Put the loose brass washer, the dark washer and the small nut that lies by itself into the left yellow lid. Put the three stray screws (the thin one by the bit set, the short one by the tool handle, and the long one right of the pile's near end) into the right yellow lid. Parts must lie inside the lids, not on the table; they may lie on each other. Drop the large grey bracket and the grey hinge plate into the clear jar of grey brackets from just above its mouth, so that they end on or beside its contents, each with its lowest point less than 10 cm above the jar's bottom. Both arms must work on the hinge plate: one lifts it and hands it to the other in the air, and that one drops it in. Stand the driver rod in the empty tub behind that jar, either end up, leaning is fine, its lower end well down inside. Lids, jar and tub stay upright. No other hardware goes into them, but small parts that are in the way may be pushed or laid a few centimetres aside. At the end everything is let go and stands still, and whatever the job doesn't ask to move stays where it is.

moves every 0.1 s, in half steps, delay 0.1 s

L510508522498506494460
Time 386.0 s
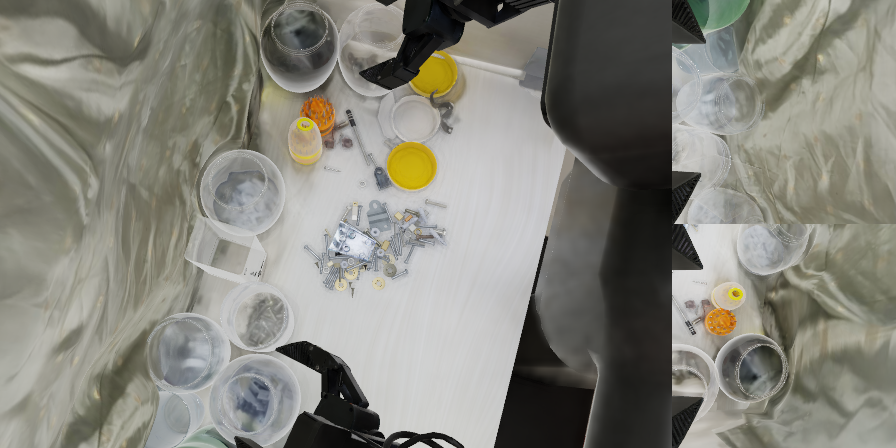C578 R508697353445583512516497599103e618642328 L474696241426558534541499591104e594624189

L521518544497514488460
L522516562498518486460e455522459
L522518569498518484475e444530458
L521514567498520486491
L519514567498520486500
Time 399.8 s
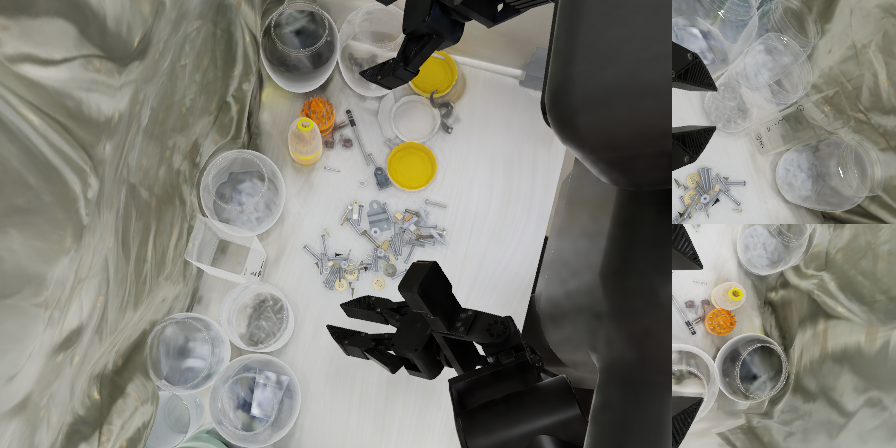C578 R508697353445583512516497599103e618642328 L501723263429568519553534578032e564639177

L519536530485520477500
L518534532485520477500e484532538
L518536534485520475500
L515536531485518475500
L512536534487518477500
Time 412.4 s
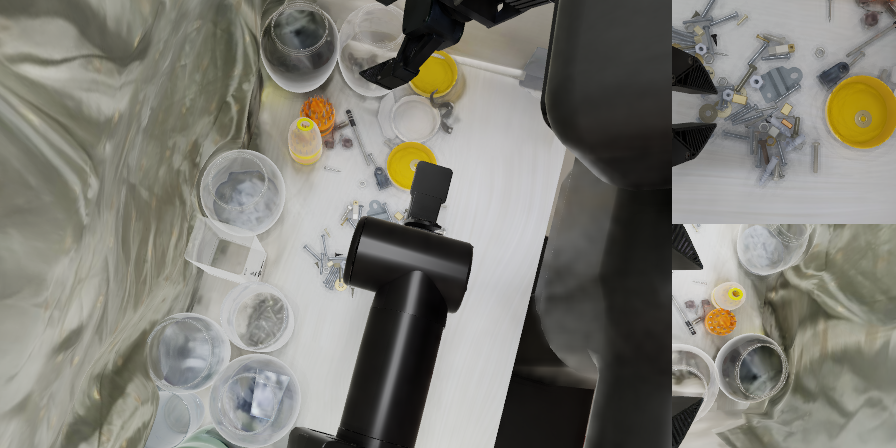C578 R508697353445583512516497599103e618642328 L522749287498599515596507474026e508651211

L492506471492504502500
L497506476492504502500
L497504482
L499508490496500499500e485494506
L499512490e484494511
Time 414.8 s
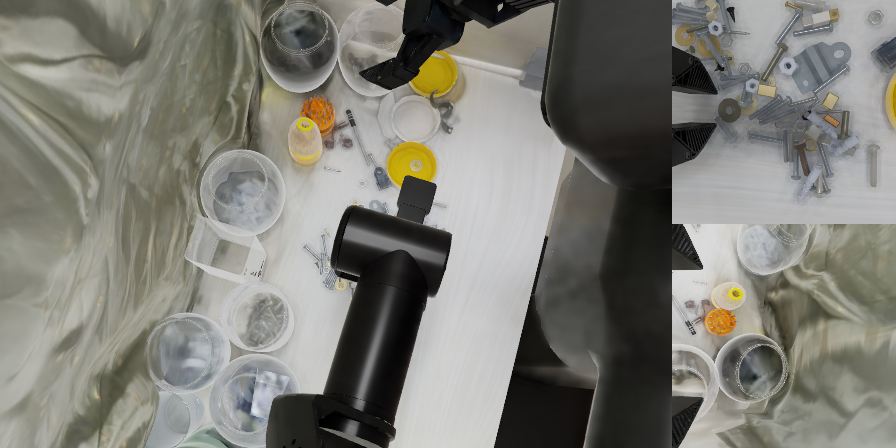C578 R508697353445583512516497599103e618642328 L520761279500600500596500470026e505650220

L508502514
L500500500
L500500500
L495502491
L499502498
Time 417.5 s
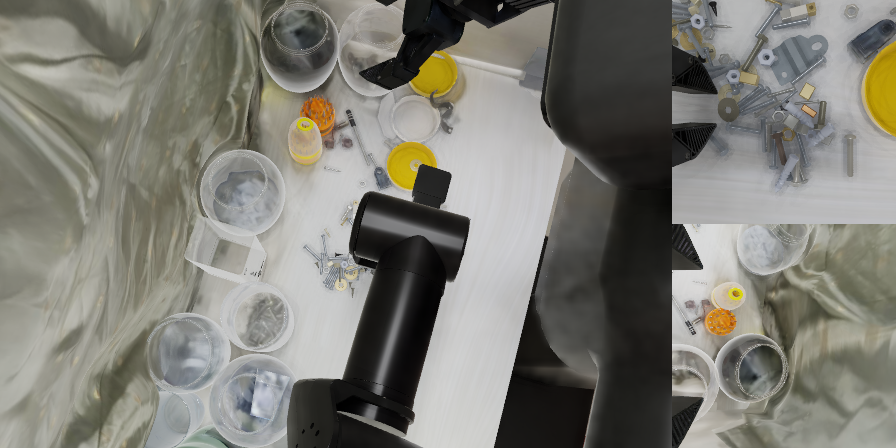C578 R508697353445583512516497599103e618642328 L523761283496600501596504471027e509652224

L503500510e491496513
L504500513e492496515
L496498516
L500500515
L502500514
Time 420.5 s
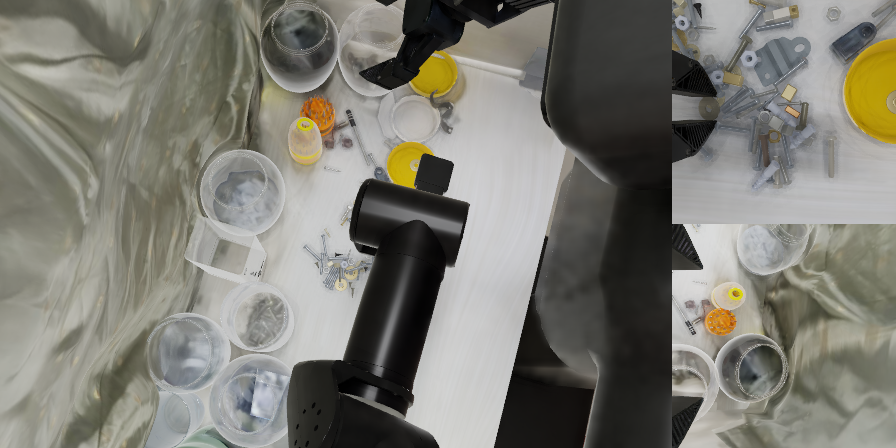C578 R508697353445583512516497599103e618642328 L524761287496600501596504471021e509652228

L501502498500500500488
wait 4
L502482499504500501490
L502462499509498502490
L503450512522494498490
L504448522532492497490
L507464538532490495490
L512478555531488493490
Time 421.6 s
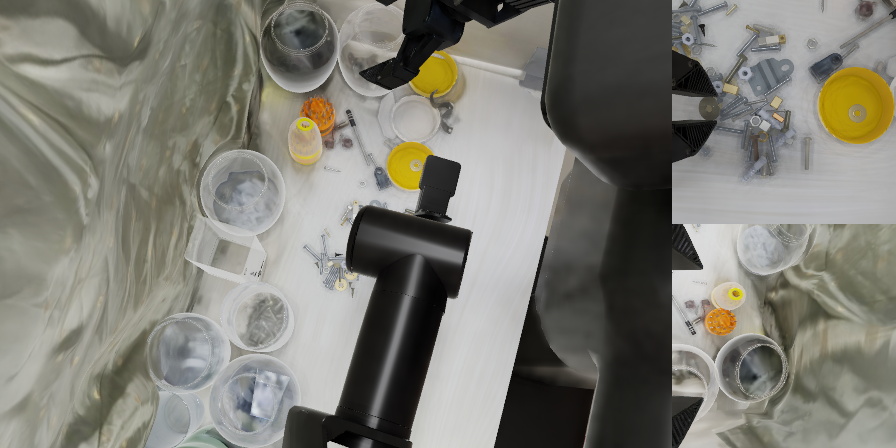C578 R508697353445583512516497599103e618642328 L525751291496598519597508476021e508651215

L508488543521492494490
L510496541517492493490
L510498564523490493490
L512500557521492494490
L516500556519492493490
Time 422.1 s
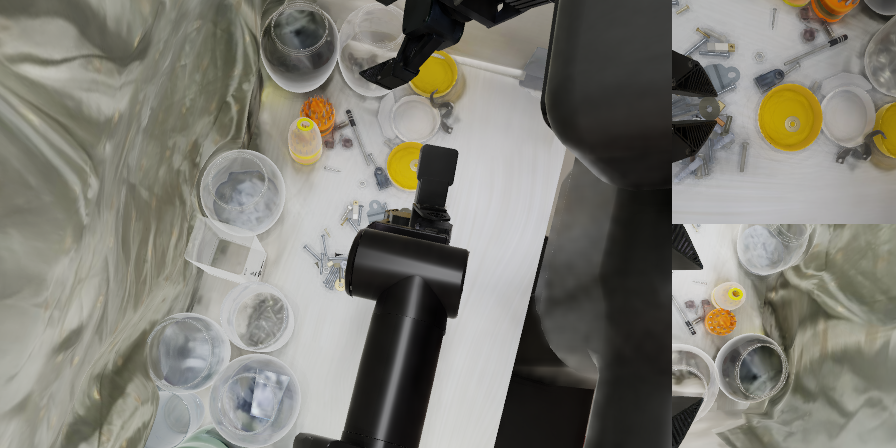C578 R508697353445583512516497599103e618642328 L527749304499593538599507485021e510651211

L513500567523490491490
L514498563521492492490
L514512548511494495490
L511520545505494494490
L512518540503496495490
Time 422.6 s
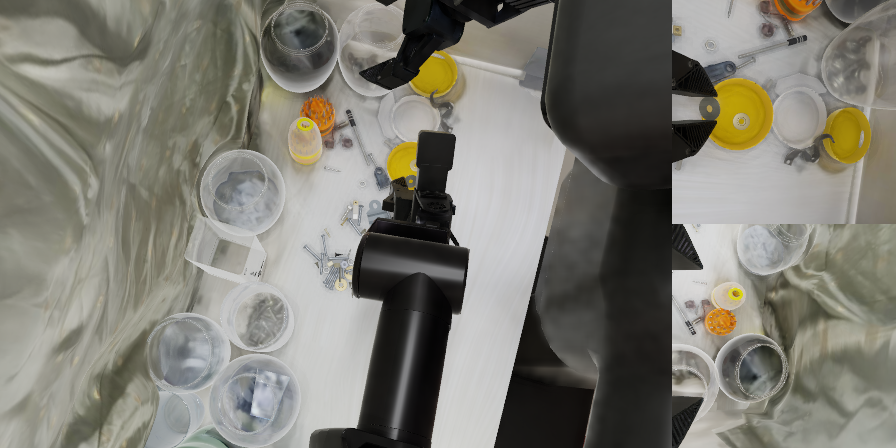C578 R508697353445583512516497599103e618642328 L530750320501585552600503494021e514654214

L508512535
L506510527503498497490
L505508524
L504506513
L504506513500498500490
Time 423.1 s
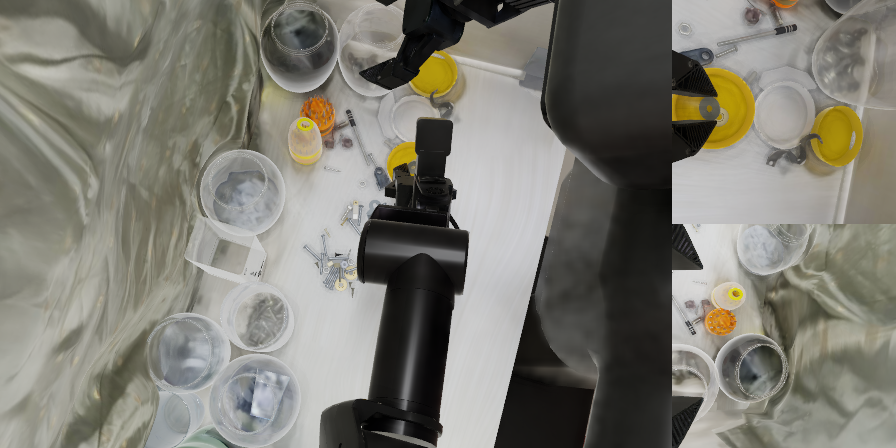C578 R508697353445583512516497599103e618642328 L532753326502584554600501496021e517655220

L503508512498498499490
L503512510
L501510512496500499490
L503510510
L501500510500500500514
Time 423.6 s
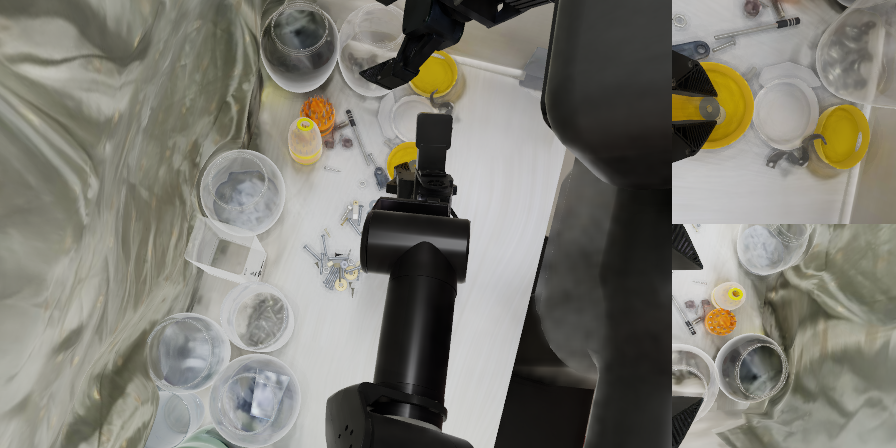C578 R508697353445583512516497599103e618642328 L533756327502586552600500496021e519655224

L499498504500500500507
hold
L499498504
L499498504
L499498504
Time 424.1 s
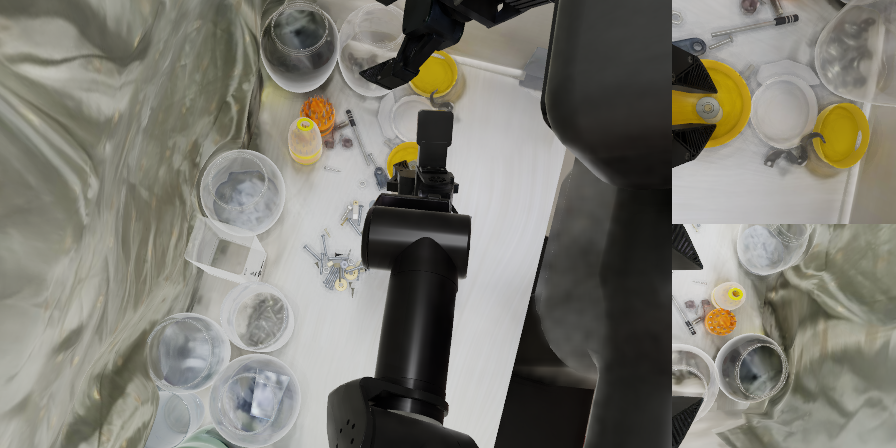C578 R508697353445583512516497599103e618642328 L533757328502586551600500496028e519655225

hold
L499498502
L499498502
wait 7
L491474490506500500500
L483450478513500501500
L455470465504498501494
L437496462494498502494
L441502475495500504495
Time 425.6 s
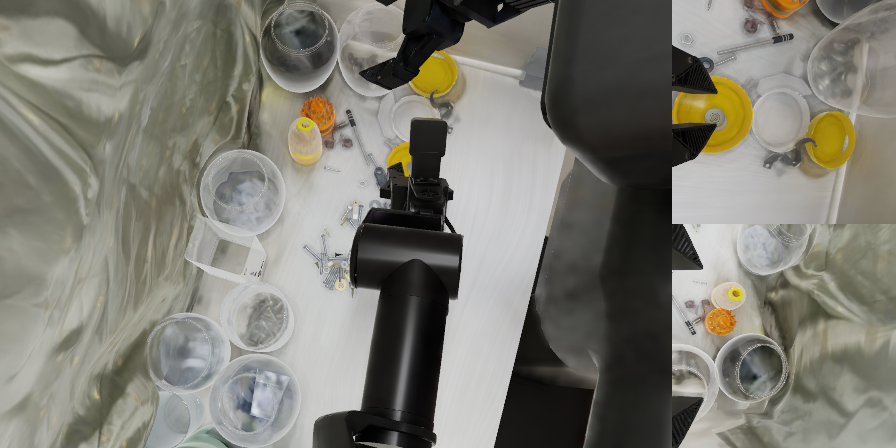C578 R508697353445583512516497599103e618642328 L528750324502584555600500496025e515654217

L451506481494500502500
L460512482494500500500
L461514486494500500500
L469512486494500500500
L474508489494498502500
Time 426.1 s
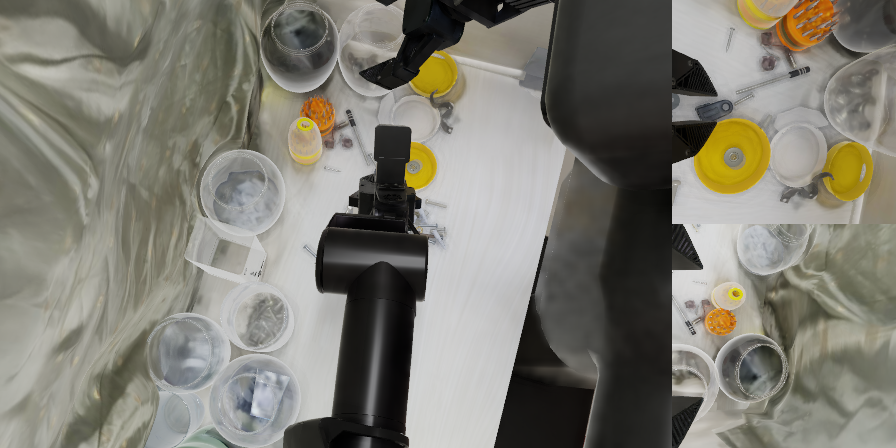C578 R508697353445583512516497599103e618642328 L518752320502586550600500496022e510652217

L479506493
L486506496
L488506495498500499500
L486506494
L484504494
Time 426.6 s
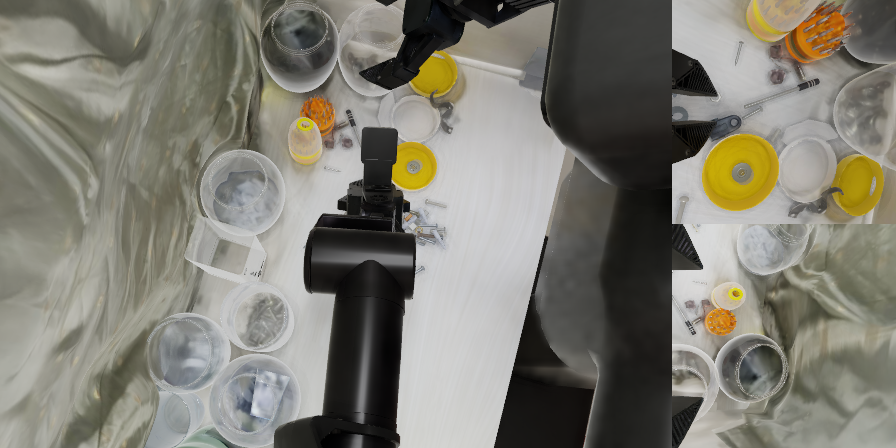C578 R508697353445583512516497599103e618642328 L514753319502588548600500496022e508651217

L486504496
L490504495
L494504495
L497502497
L497502497
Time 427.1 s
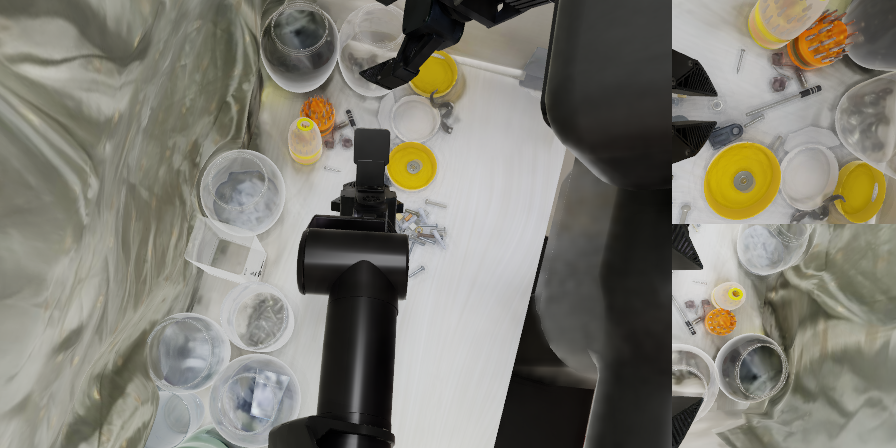C578 R508697353445583512516497599103e618642328 L512754318502588548600500496022e507651218

L499502496
L499502496
L499502496
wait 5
L498506515
L497510526498500501500
L500506523
L499506519
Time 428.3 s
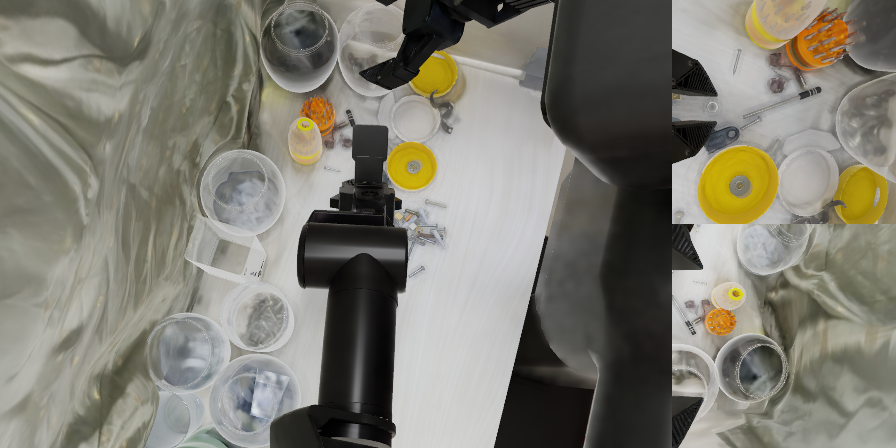C578 R508697353445583512516497599103e618642328 L512755320502588547600500497022e508651220

L496512516
L499510517
L500508515
L500510508
L500514506
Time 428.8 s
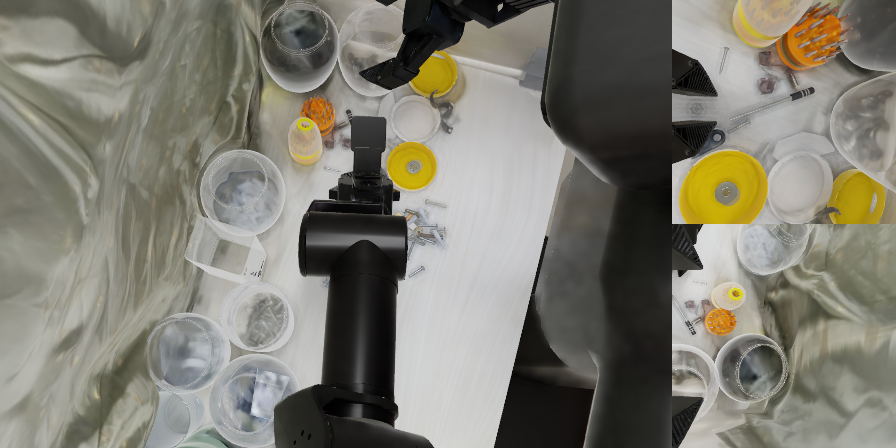C578 R508697353445583512516497599103e618642328 L511758324502588547600500497022e509652225

L501510502
L504506501
L504506501
L504506501
L504504501498502501478
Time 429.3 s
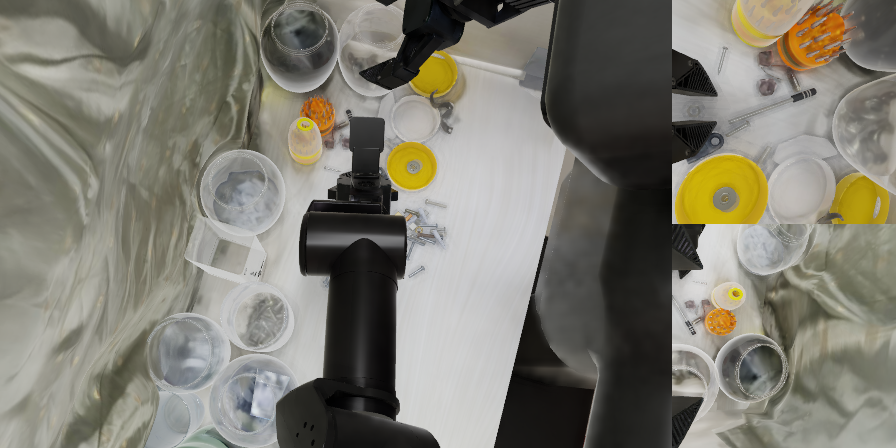C578 R508697353445583512516497599103e618642328 L510760324501588547600500497022e509652226

L504502499498502501478
L505504496498500501486
L503504495498500501492
L503504497498500501492
L503504495498500499492
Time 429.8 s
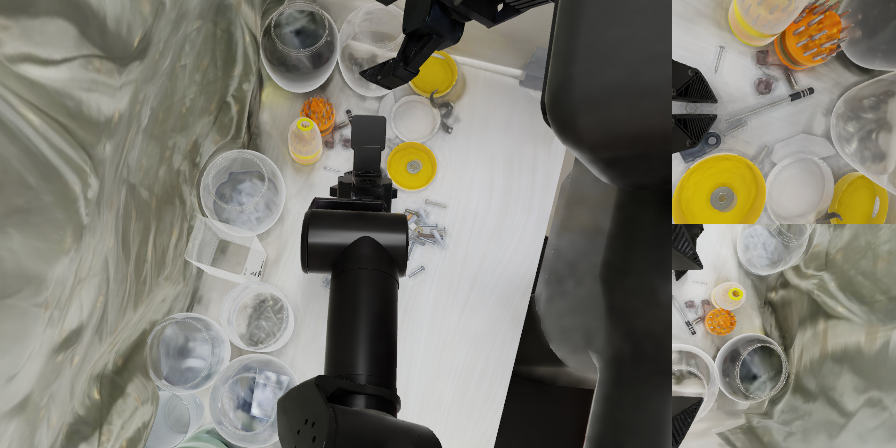C578 R508697353445583512516497599103e618642328 L511760325501588547600501497010e510652227

L503504495
L503504495
L503504495
L503504495
L503504495
L503502495
L501502496
L501504498
L501504498
L501504496
L501502496
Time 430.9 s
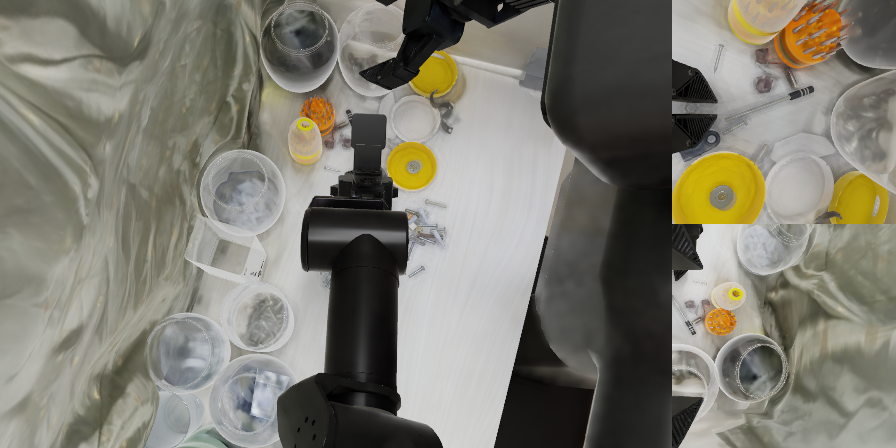C578 R508697353445583512516497599103e618642328 L511760325501588547600500497010e510652226

L501502496
L501484496504500501492
L501466496509500504492
L521450502516500504492
L542440509520500503492
L564462513515500500492
L570488511508502498492
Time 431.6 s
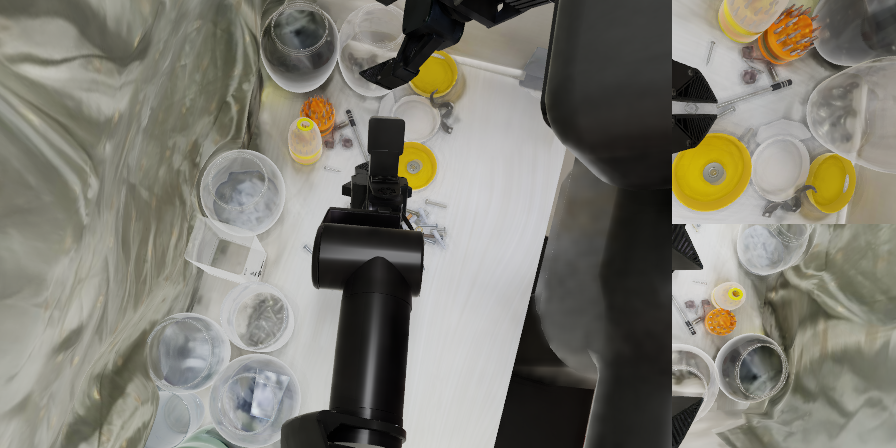C578 R508697353445583512516497599103e618642328 L516750326499583556600503497010e510652219

L563498511
L547506518499500498492
L533516520496500499492
L528518519
L521514517498500499491
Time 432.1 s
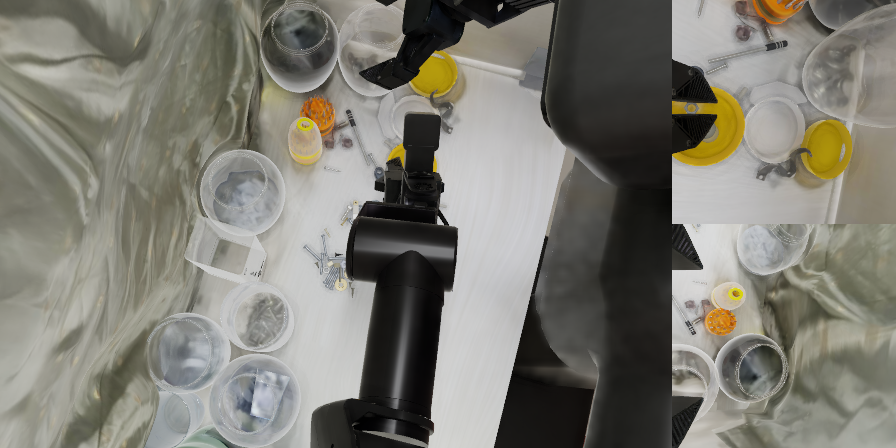C578 R508697353445583512516497599103e618642328 L528752328501583555600501497010e516654221

L518510512
L513506511498500499491
L509504508
L507504510498500501491
L505510509
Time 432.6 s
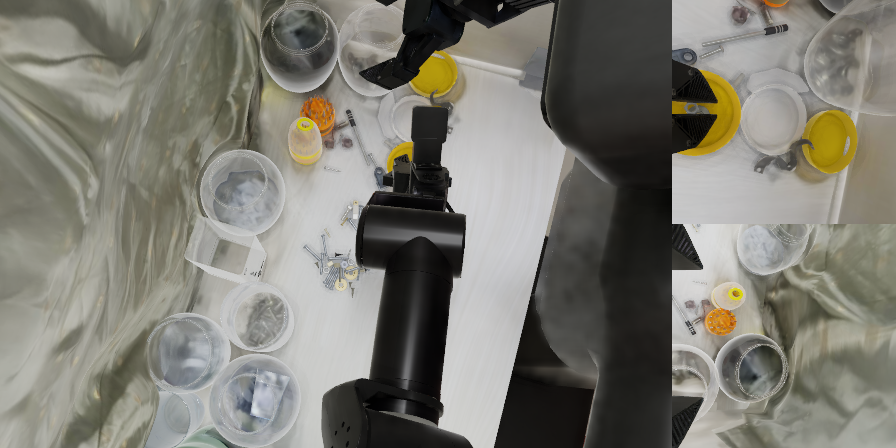C578 R508697353445583512516497599103e618642328 L531755330501585553600501497010e518655225

L503510512498500501491
L503508510496502499491
L505502509498502501514
L498496509502500501507e509502502
L499498504
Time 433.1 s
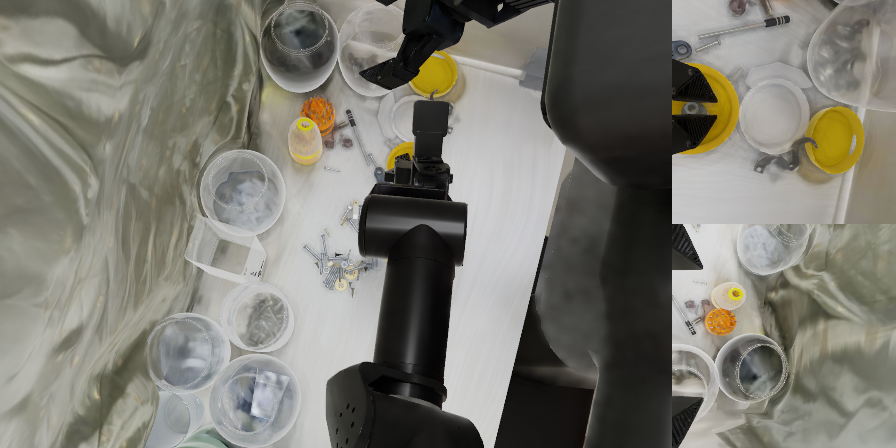C578 R508697353445583512516497599103e618642328 L532757331502586551600500496013e519655229

hold
hold
L497498503
L497498503
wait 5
L496482495506494500500
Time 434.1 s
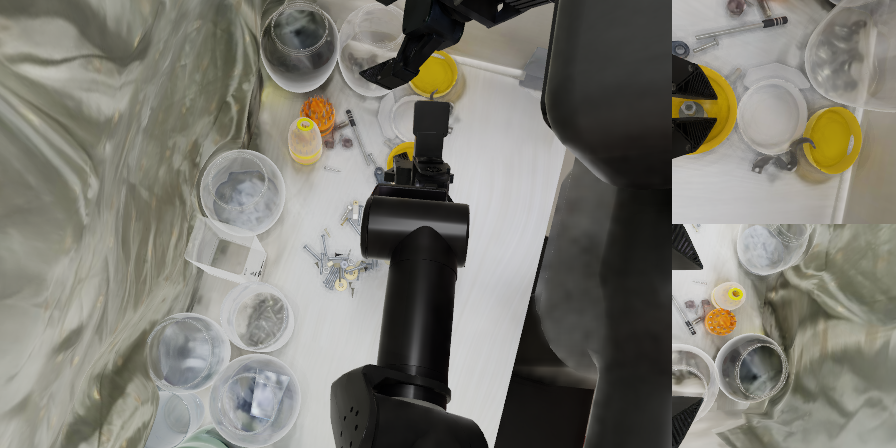C578 R508697353445583512516497599103e618642328 L532757332501586551600501496016e520655227

L493464490515490500500
L485466484516482499500
L474476482517476501500
L466494491513474501500
L465508493508474498500
